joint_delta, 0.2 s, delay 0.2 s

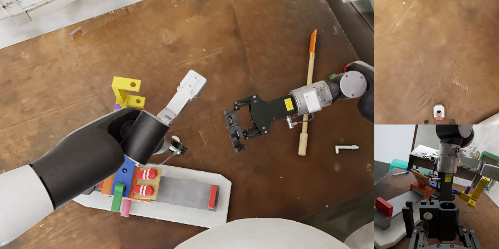R joints 5 66 -34 -84 54 -44 64, 329 -199 153, 15 99 -7, 95 -12 28, 46. L joints -87 12 111 -90 -115 49 27, 375 -59 64, 14 -23 -96, -87 -50 0, 37. Camera 154 5 979, 25 -12 -96, -44 -90 0

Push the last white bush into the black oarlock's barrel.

R500500500500500500500455 L524482512533528489479499
